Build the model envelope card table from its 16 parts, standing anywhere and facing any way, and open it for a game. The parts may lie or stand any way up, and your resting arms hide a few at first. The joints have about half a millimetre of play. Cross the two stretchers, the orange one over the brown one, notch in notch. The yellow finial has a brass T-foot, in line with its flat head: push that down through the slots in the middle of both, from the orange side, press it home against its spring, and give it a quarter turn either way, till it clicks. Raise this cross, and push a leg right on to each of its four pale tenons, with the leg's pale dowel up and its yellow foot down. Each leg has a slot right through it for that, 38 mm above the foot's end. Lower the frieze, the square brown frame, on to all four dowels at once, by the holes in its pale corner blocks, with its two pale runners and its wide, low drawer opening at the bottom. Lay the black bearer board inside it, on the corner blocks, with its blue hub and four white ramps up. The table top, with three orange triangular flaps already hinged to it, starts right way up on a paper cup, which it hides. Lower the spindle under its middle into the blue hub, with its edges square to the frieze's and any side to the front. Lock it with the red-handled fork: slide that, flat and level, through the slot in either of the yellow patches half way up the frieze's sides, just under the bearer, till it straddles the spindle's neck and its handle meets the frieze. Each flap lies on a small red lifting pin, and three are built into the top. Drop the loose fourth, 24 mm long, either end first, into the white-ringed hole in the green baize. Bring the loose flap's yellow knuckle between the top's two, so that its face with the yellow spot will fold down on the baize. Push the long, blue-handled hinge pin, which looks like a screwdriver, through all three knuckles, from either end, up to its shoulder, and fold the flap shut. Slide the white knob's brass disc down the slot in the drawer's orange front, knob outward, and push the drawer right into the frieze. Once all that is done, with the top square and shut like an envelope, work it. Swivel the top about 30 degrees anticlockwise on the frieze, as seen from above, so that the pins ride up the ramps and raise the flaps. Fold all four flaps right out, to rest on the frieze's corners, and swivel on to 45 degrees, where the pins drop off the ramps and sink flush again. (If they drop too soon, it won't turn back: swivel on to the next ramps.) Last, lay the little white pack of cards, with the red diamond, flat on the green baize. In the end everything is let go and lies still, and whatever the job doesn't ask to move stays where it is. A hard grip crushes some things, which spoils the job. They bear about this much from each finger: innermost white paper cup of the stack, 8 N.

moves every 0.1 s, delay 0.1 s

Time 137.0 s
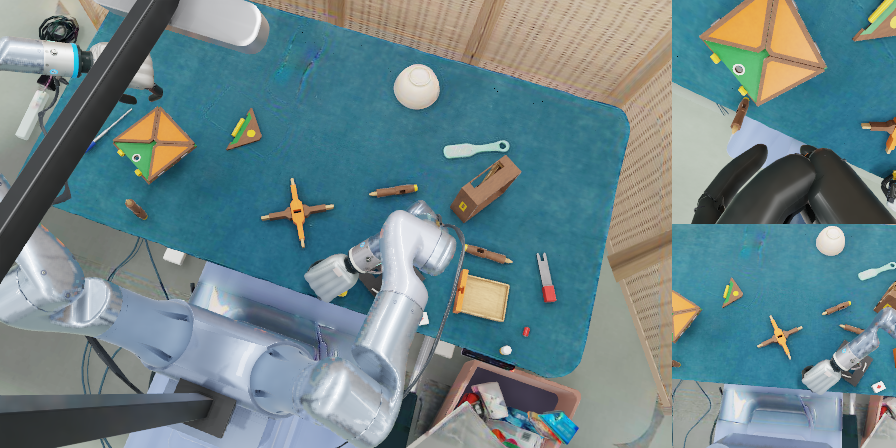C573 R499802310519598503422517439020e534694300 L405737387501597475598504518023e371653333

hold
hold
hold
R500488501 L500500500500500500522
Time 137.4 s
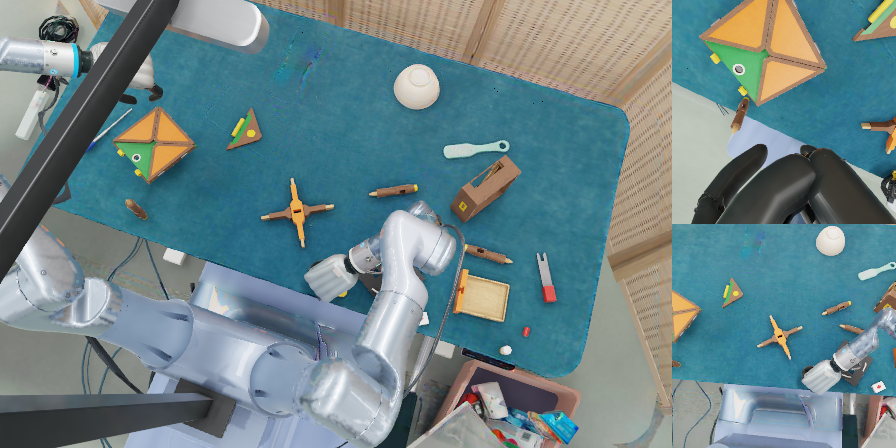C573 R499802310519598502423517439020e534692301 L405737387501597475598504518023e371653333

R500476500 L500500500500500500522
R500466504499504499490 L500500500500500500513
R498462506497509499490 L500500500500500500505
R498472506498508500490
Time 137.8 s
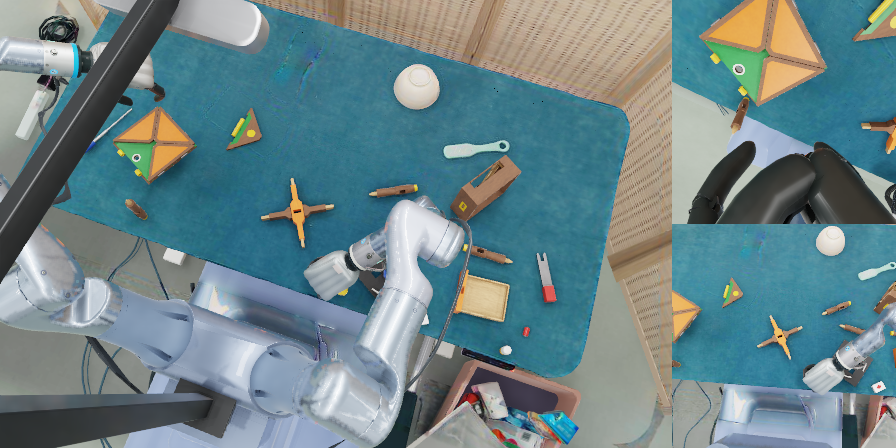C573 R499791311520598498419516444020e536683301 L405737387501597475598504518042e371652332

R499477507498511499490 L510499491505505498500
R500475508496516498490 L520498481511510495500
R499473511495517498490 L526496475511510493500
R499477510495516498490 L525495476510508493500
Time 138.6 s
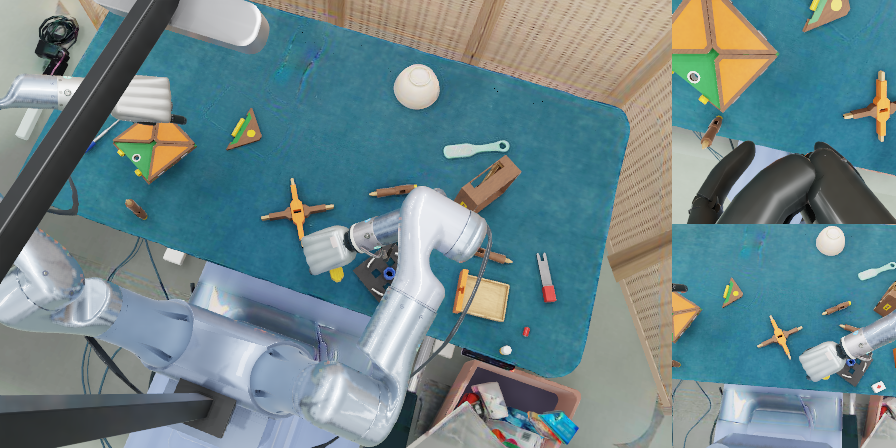C573 R500775316520596479404515477020e538665299 L421736372510599499599489494042e368647327

R500487508497511499490 L521497481507506496500
R499487508496513499490 L524497478509507495500
R499488508497512498490 L522497479508507495500
R499488508497512498490 L521498479507507495500
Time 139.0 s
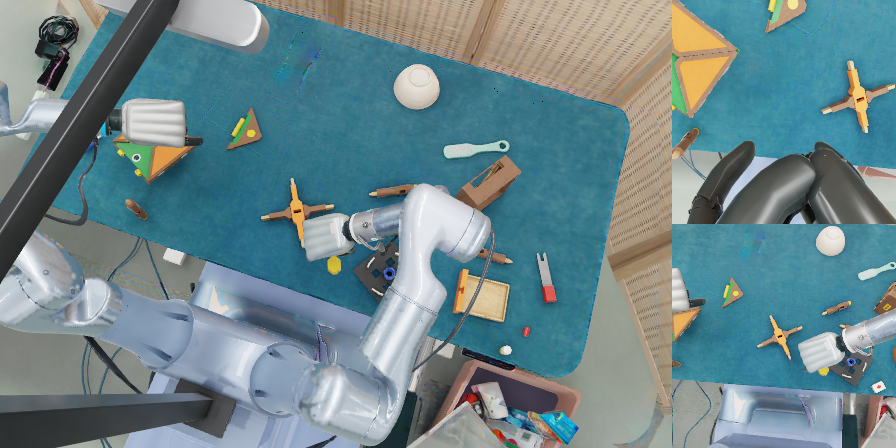C573 R499771319517594471402516492020e537660297 L430735364517598510597485482042e366647325

R499487508496513498490 L524498478508508495500
R498488508497511499490 L523499478507507495500
R497489508497511499490 L523500478507507495500
R497488509496513498490 L525500476508507495500
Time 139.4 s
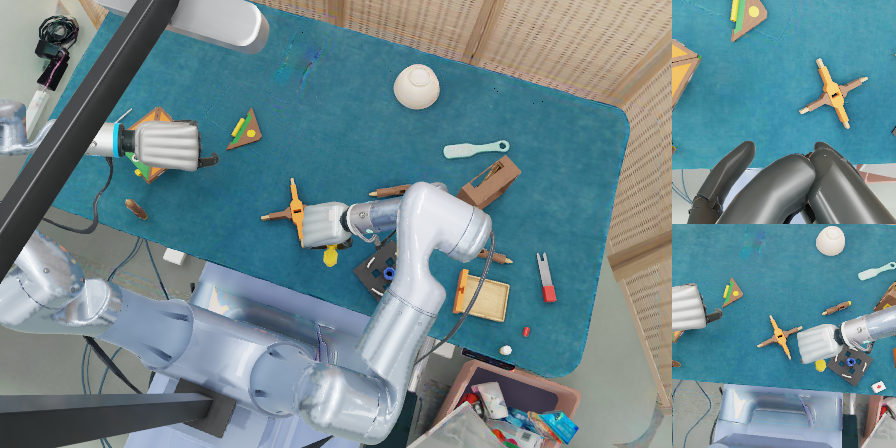C573 R499766322513592463402518509020e536654296 L439734356526595520593481469042e365649326

R497489509497512498490 L523500478507507495500
R495489509497512498490 L523501478507507495500
R494489510496513498490 L525502477509508495500
R494490510497511499490 L523502478507508496500
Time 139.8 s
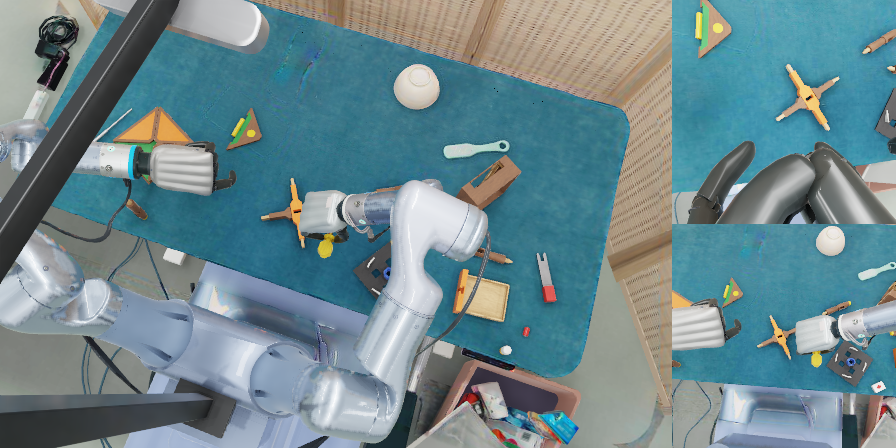C573 R497762326508589455406521526020e533650295 L450734346535589528588480456042e364654328

R493491510497511498490 L524503479507508496500
R491490510496513498490 L527504477509508495500
R491490510497511498490 L524504478507507495500
R489491511497511498490 L523507481507508495500
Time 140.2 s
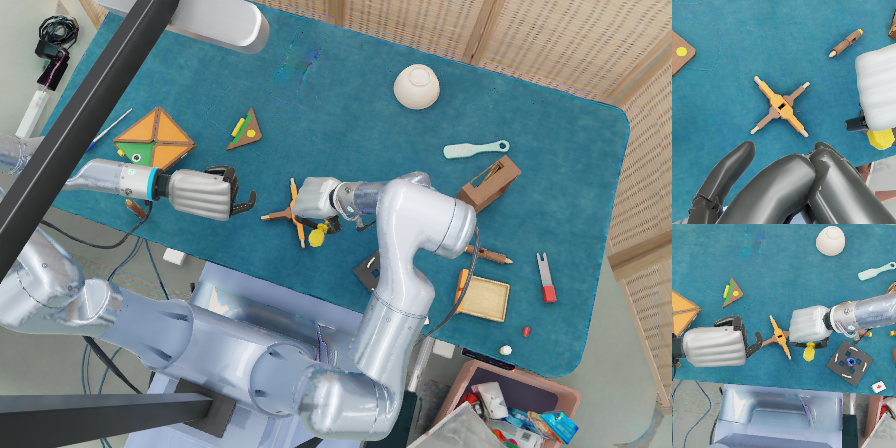C573 R494759329501586450412525540020e528646295 L459735338544583534581480445042e365661332

R486491512497512498490 L523508483508508495500
R485492511498510499490 L522508484507507496500
R491495506499506499490 L514505490504504498500
R490497505498504499490 L510508495502503498500
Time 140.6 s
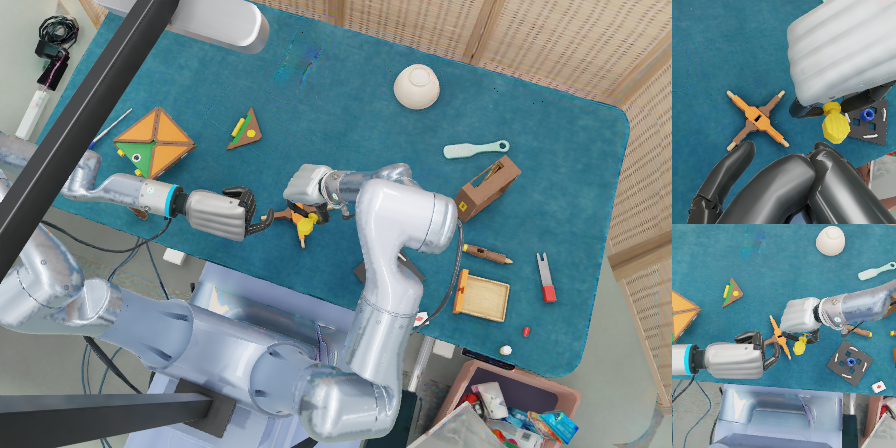C573 R489756333495585447419528552020e522643295 L467738332551577537575481436042e367670335

R487497505498504499490 L508510498503502498500
R487497507499504499490 L508510498502502499500
R490498505499504500490 L507508498501502499500
R492498504 L506506499
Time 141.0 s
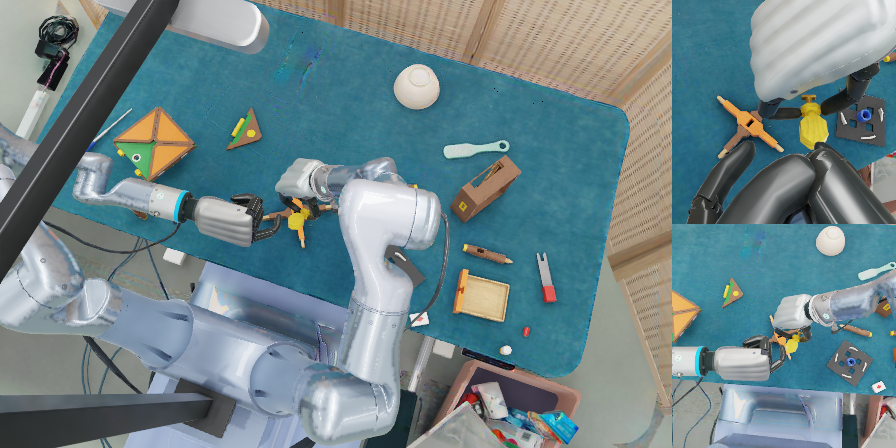C573 R485755335492583445423530556020e518641295 L470742332554575538572482433042e368675337

R493498504500502499490 L505505498502501499500
R492498504500502499490 L505505499
R492499503499502500490 L504505499501501500500
R492499502499502500490 L504505500501501499500
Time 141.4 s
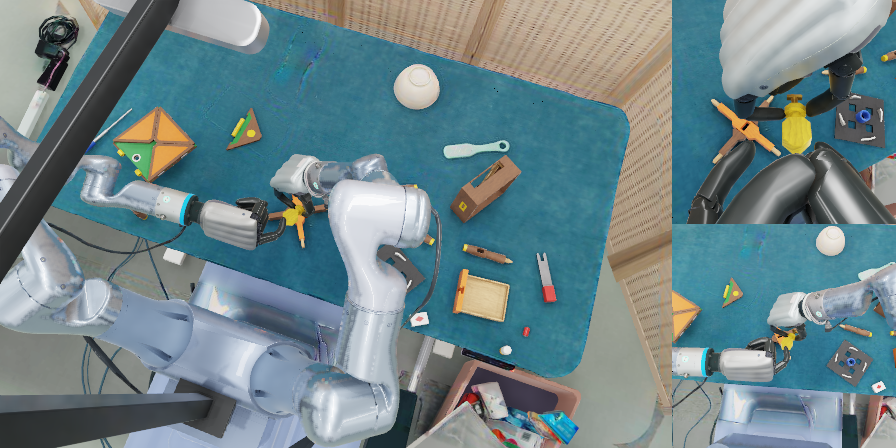C573 R482754336490583444425531559020e516641295 L472744331555574539571482432043e369678338

R496499502 L503503500
hold
hold
hold
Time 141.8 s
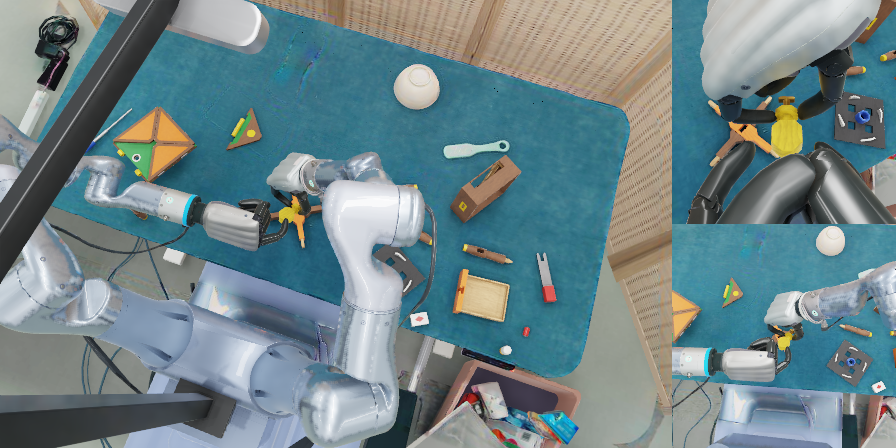C573 R481754337490583445426531559020e514641295 L473745331556574539571482432043e370680338

L503506501
L506511501501500500500
L506513501
L504508500
L503506500
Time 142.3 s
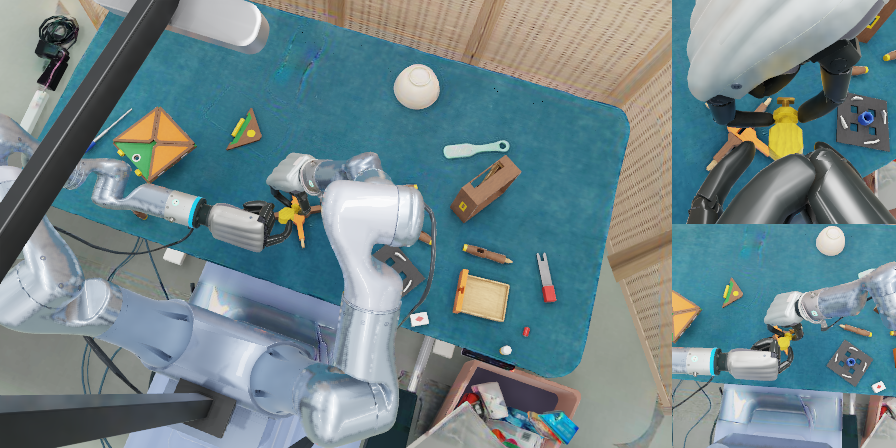C573 R481754337490583444426531559020e514641295 L474748331556573539571483432043e371684339

L503506500501499501500
L503507501
L503506501
L503506502
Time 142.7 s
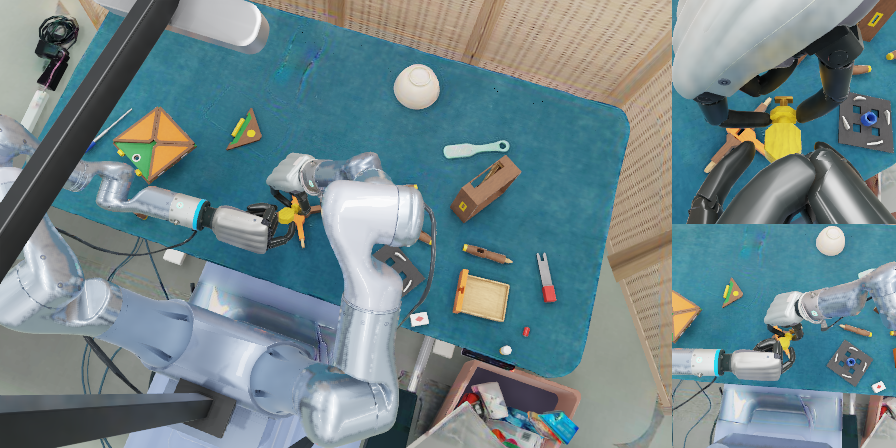C573 R481754337490583444426531559020e514641295 L476751331555573540571484432043e372686339

L503506501
L502505501
L501503501
hold
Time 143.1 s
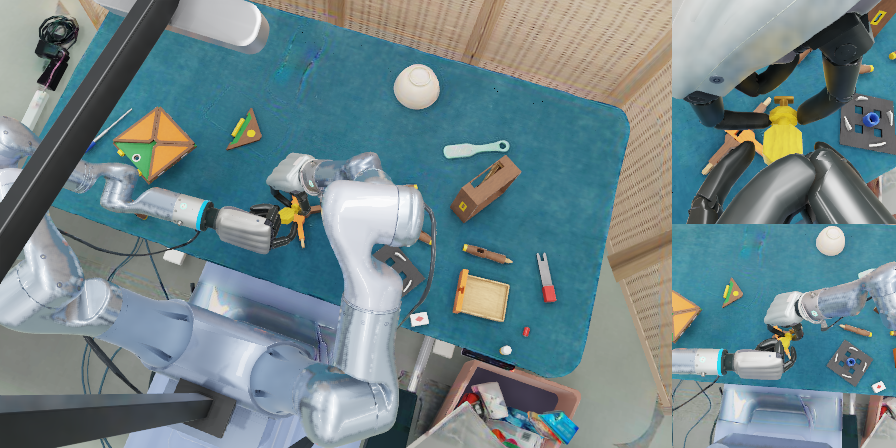C573 R481754337490583444426531559020e514641295 L476753332555573541572484432043e373688339

hold
hold
L500500500500500500460
L500500500500500500460
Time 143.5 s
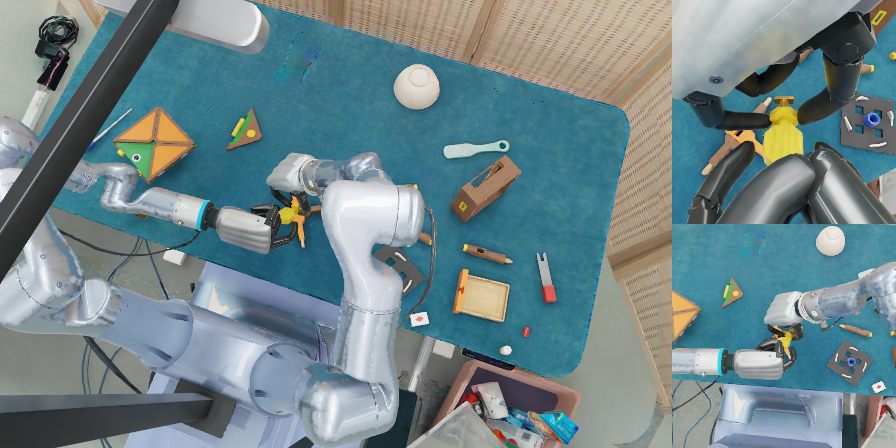C573 R481754337490583444425531559020e514641295 L476753332555573541572484432026e373688339

L500500499500500500478
L500500499500500500478
L500500499500500500478
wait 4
R500500500500500500522
R500500500500500500522
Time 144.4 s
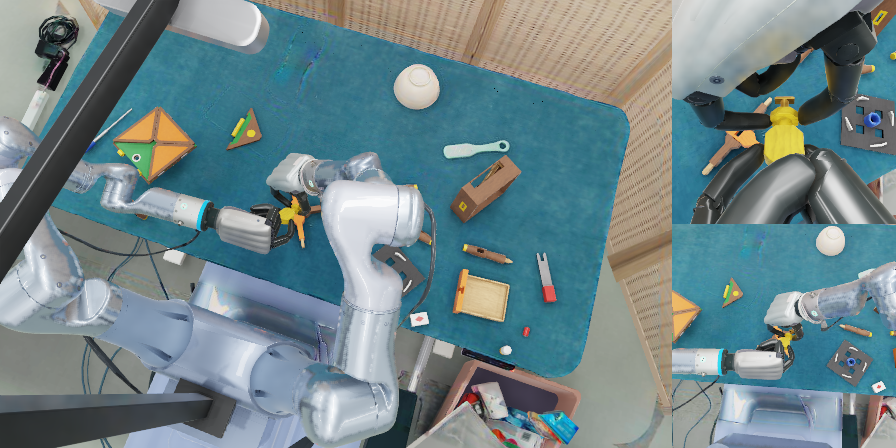C573 R481754337490583444425531559021e514641295 L476753332555573541572484432026e373688339

R500500500500500500517
R500500500500500500505
hold
hold
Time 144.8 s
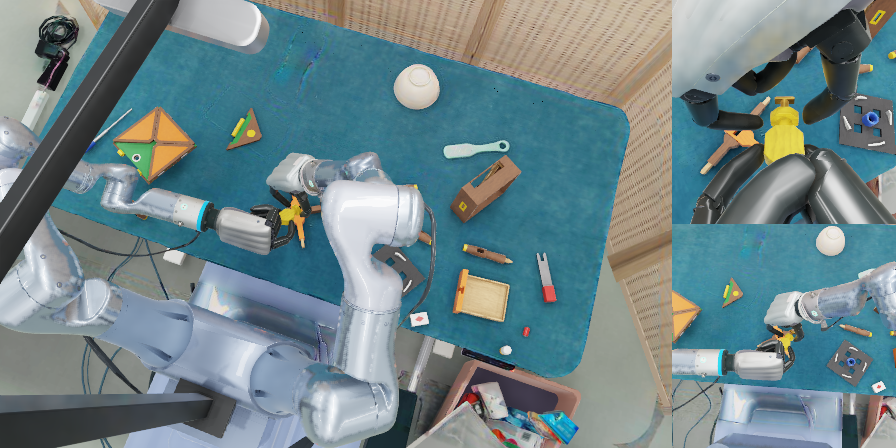C573 R481754337490583444426531559033e514640295 L476753332555573541572484432026e373688339

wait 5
R499489505 L500503504494496502490
R498477510 L501506506488493505490
R512474508 L502506508486491506490
R527478502501500499500 L502505508487492505490
R526486499 L501504506491494503490
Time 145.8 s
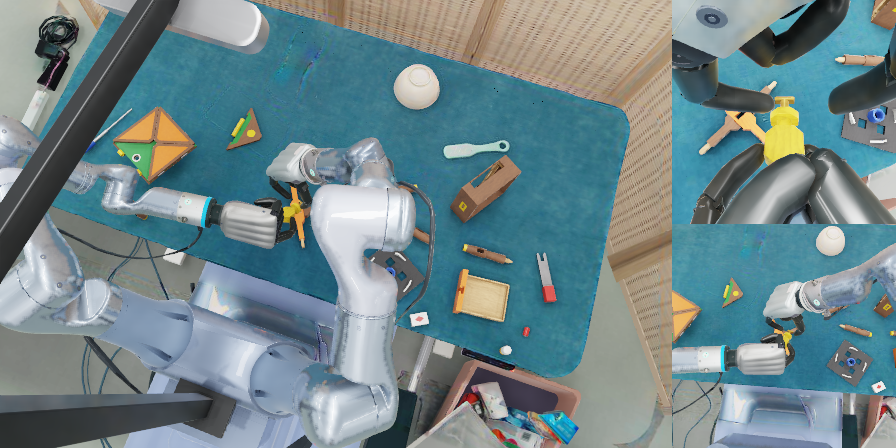C573 R485746339490582444426532559033e513637292 L476756334545584531580478444026e373687339

R526490497 L502503506493495503490
R531492493 L502504505491495504490
R538492493500502499500 L502504506491495504490
R525494494 L502502504494496502490
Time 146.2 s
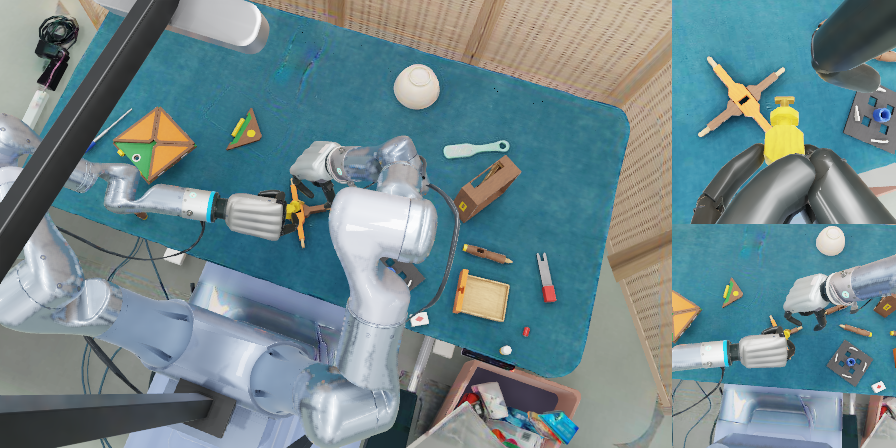C573 R497742337490583444427532560033e518635289 L476758337538589524585477453026e374686340

R525494494 L502503505494496502490
R530494492500501500500 L502504505492495503490
R538493493501503499500 L502505506491495504490
R525494495 L502503504494497502490
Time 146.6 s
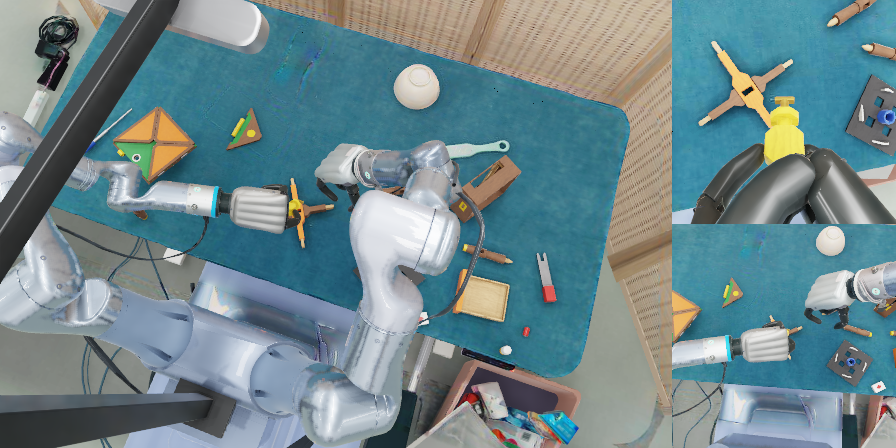C573 R508740334490583445428532562033e523633286 L477760338533593516589476461026e374685340

R526495496500502500500 L502503505494496502490
R531494494500502500500 L502505506491495503490
R539494493500503499500 L502505506491495504490
R526495495 L501503505495496503490
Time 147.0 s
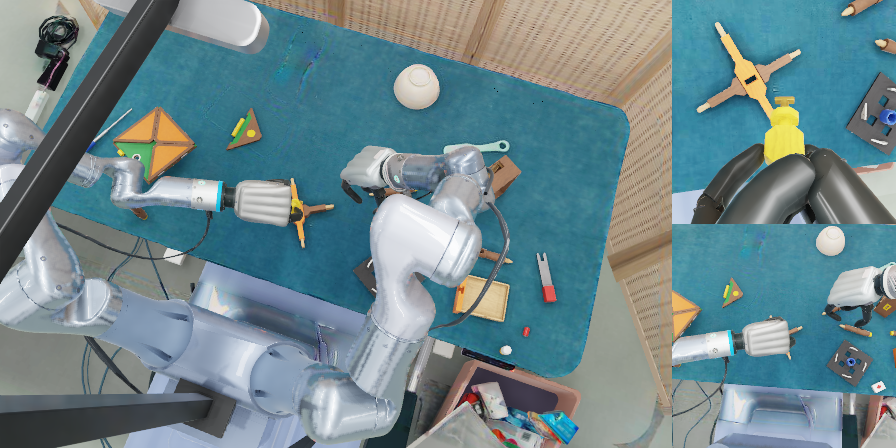C573 R520738332489583445430533563033e528633284 L477763341528596508592476469026e376684341

R526496496500502499500 L502503505494496502490
R531495495500502499500 L502505505491495503490
R539495494501503498500 L502506507491495504490
R526496495 L502503505495497502490
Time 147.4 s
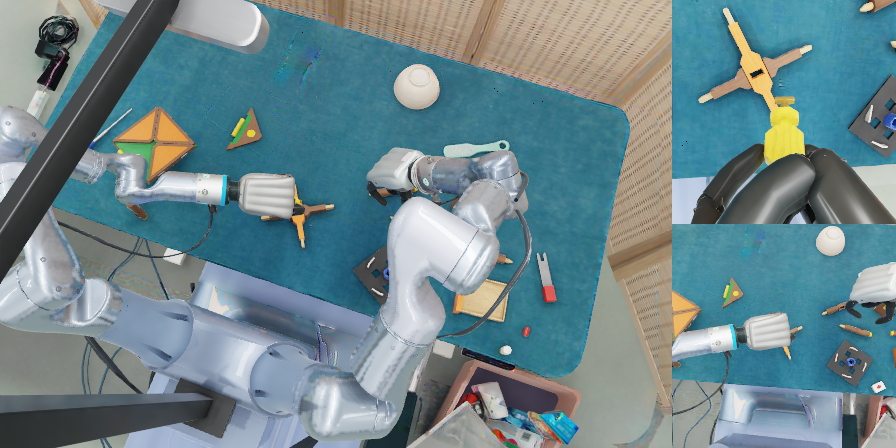C573 R532736331489584446432533565033e532634282 L477765342523597498595477478026e377684342

R526497495500503499500 L502504506495496502490
R531496495500504499500 L502506505492495503490
R540496494500505498500 L502507506491494504490
R526497495500503499500 L502504504494496503490
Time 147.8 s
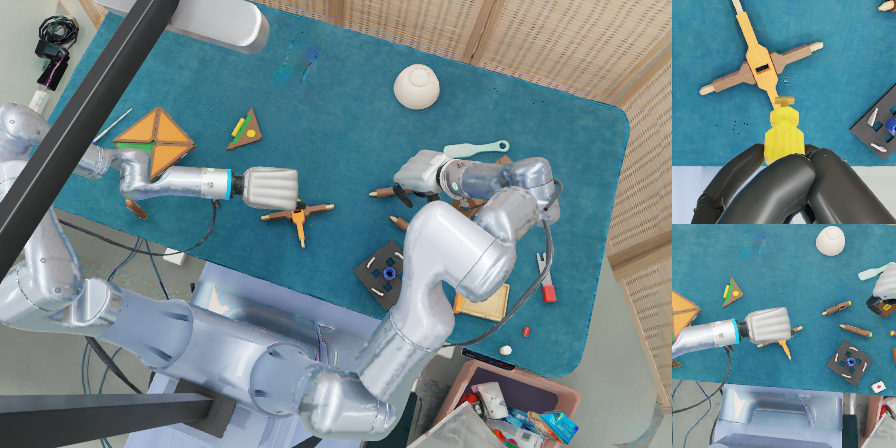C573 R543734329488584447436534569033e536635281 L477768345519598490597480487026e379683342

R526498495500503498500 L503504504493497502490
R531498495501504498500 L503506505492496503490
R540498495501505497500 L502508507492495504490
R527499496500504498500 L502506503494496503490
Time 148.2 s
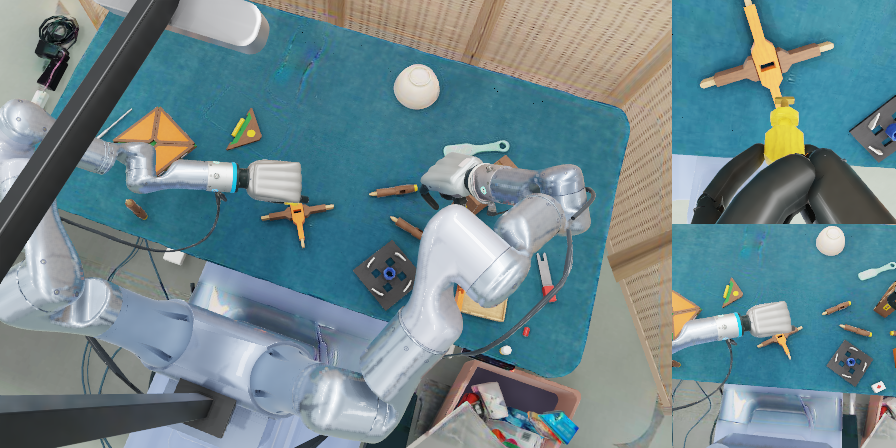C573 R555734327488585448440535572033e540638280 L477770347516597480598483496026e382682343

R526499496500504498500 L502506504494497502490
R530499495500505498500 L502508504491495503490
R537500495500506497500 L501509506492495504490
R524500496500504499500 L501506503494497503490
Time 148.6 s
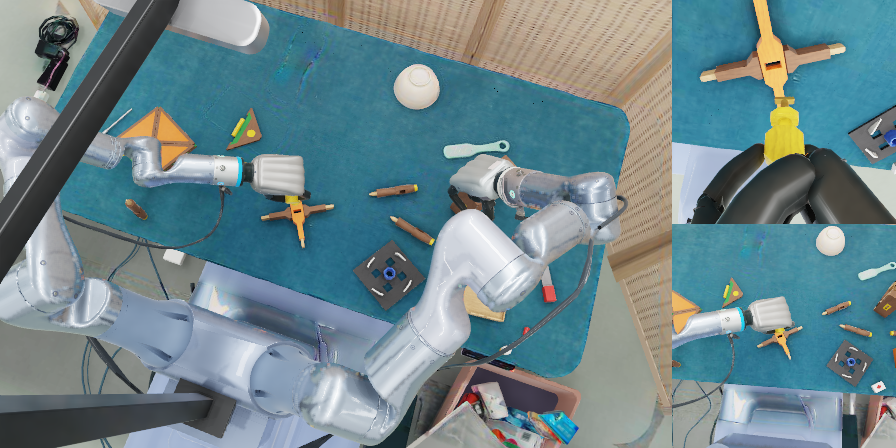C573 R567733326488585450447537576033e543640280 L477773349513595470599487504026e386682345

R510501498 L501511505492496504490
R501501499 L502517506488493505490
L502519506490494505490
L502517502493497504490
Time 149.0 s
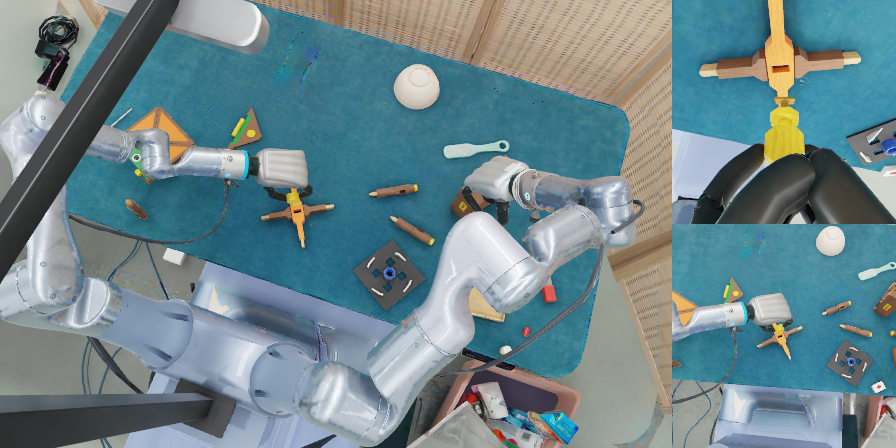C573 R570733326487586450448537577033e545642280 L477779351511590458599494514026e391682346

L501514501495498503490
L501511501496498502490
L501506500
L501505499
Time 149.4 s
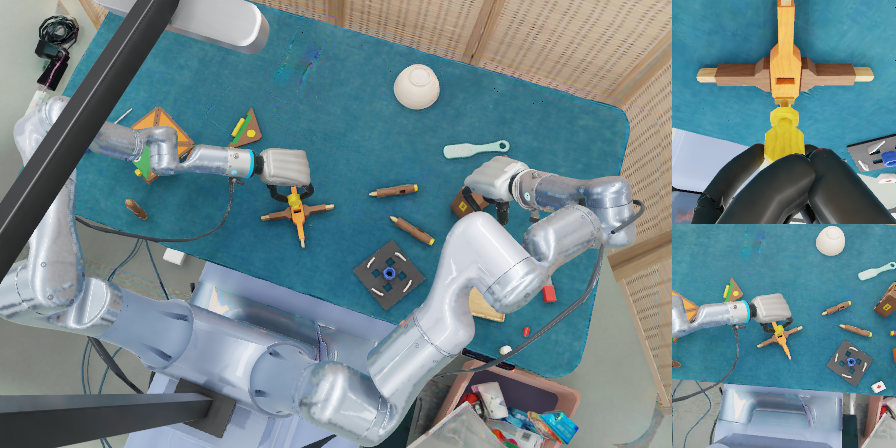C573 R570733326487585450448537577033e545642280 L477784352510588453598499518026e395684346

L502505498
L501507498
L501507499
L500508499
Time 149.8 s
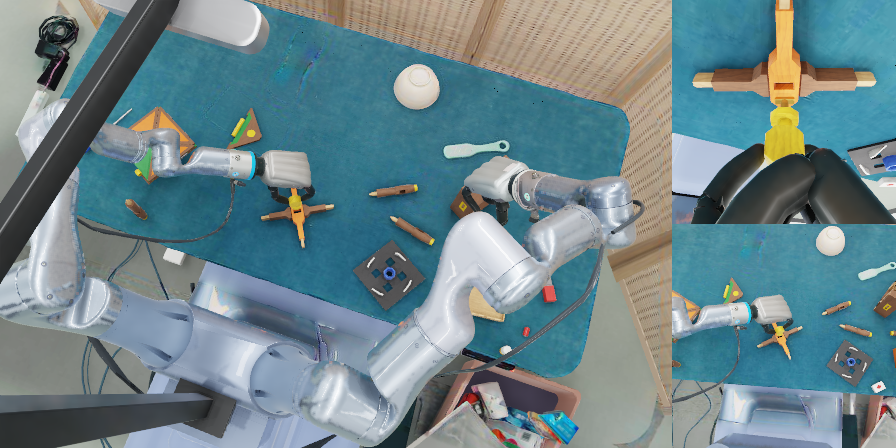C573 R570733326487585450448537577034e545642280 L478786352510588453598499518026e396686346

L501505499
L500502499
hold
hold
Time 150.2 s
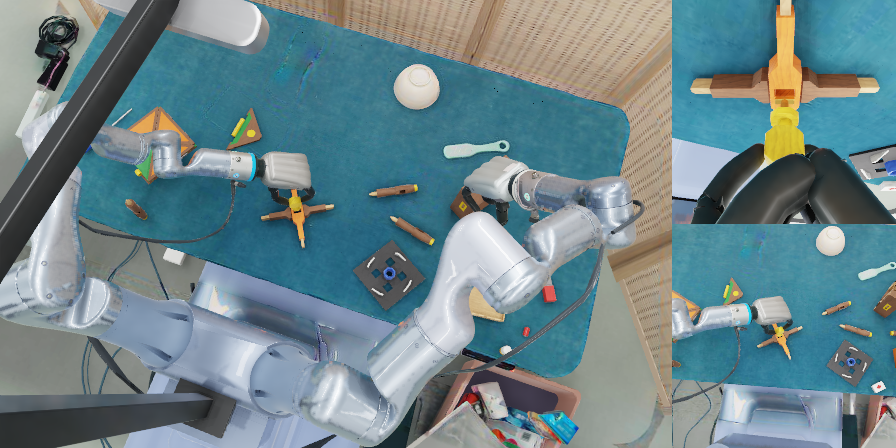C573 R570733326487585450448537577034e545642280 L477787352510588453598499518026e396688346

hold
L501502498
L502505498498500500490
L502505498
L501502499
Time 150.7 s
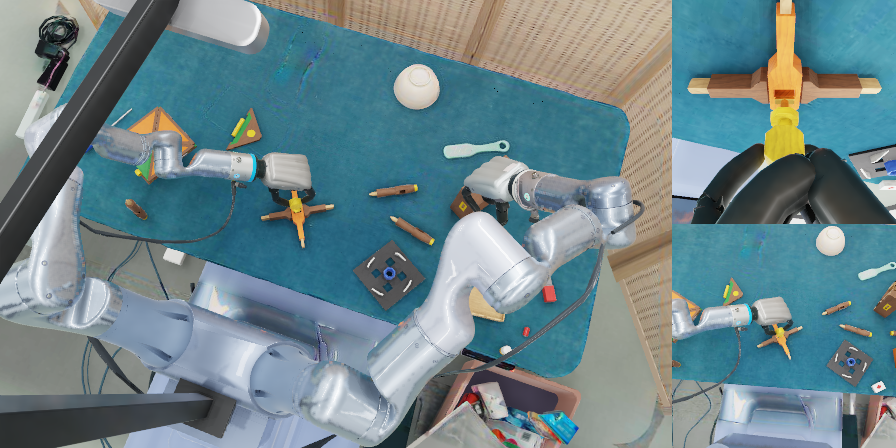C573 R570733326487585450448537577034e545642280 L478789351510587451598499518026e397688346

hold
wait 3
L500501500
L500502500
L500503500
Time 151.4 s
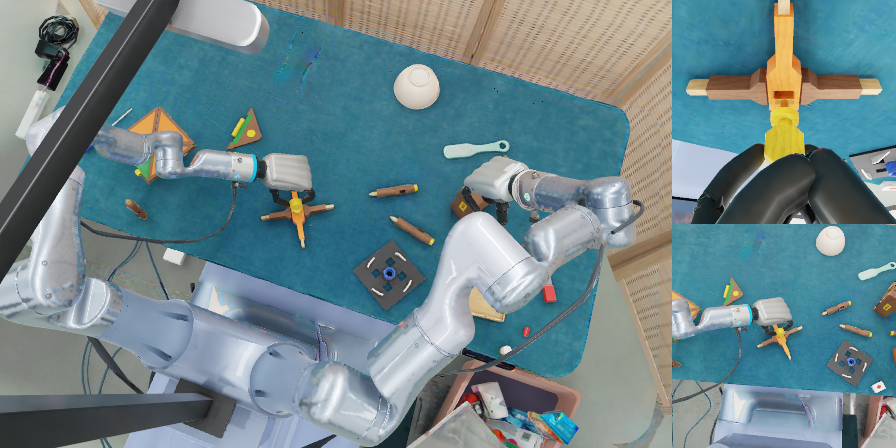C573 R570733326487585450448537577034e545642280 L478789351510587451598499518026e397689346

L500505500
L500506500
L499505500
L498504499
